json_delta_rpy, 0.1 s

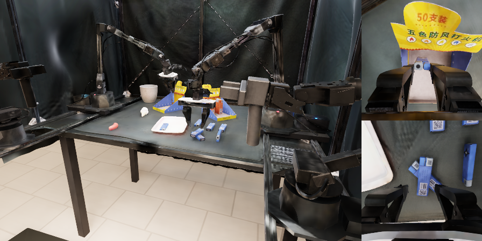R -182 -151 54, -1 0 -100, -9 -100 0, 45. L 234 131 106, 29 -18 -94, -49 -87 2, 24. Camera -979 -378 350, 89 33 -32, 35 -94 0

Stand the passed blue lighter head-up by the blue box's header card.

{"right": {"rotation": {"roll": 0.1, "pitch": 0.0, "yaw": -2.1}, "grip": 0.76}, "left": {"position": {"x": 1.3, "y": -0.5, "z": -2.0}, "grip": 0.01}}
